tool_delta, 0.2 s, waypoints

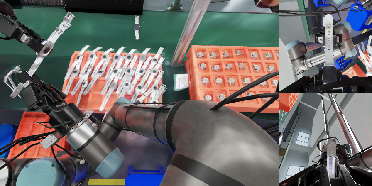R -281 313 174, -65 -39 65, 6 -88 -46, 21. L -244 281 240, 79 33 -51, -5 88 48, 35. Camera 710, -1 92 39, 100 1 0

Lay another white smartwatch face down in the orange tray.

R500500500500500500479 L498499493499500500523
